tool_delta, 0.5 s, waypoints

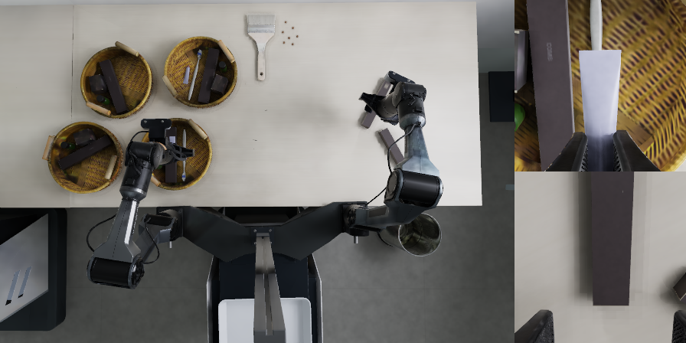R 367 1045 225, 0 100 1, 88 0 -47, 56. L -262 980 97, 2 99 12, 100 -2 0, 13. Camera 1146, -1 100 4, 100 1 0

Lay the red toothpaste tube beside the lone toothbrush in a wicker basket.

R500500530500500499495 L497516532501494500497
